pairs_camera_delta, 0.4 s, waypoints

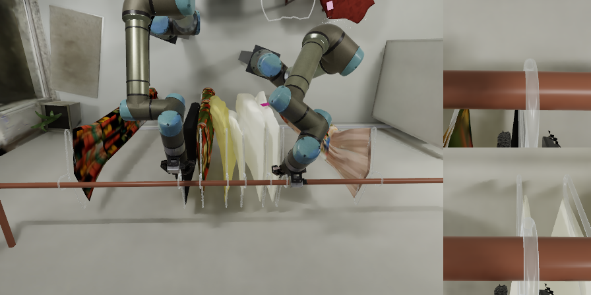R 257 111 1086, -2 35 94, -100 1 -2, 22. L -169 115 1073, -2 66 75, -100 0 -2, 22. Camera 2011, 2 36 -93

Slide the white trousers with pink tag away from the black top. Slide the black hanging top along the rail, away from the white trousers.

R: position x=+0 y=+1 z=+4 grip=+1 | L: position x=+0 y=+3 z=+5 rotation rx=+0.2 ry=+0.0 rz=+0.0 grip=+1
